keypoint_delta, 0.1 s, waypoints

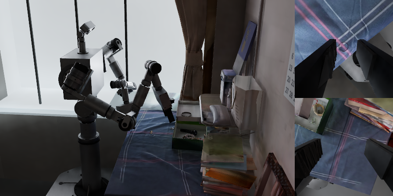R 112 641 1479, 34 94 8, 23 0 -97, 71. L -110 884 1853, 15 97 -18, -74 -1 -67, 32. Camera 921, 0 34 94, 100 0 0

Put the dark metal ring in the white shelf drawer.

R500500497501500497499500506 L498501498498501499505500504
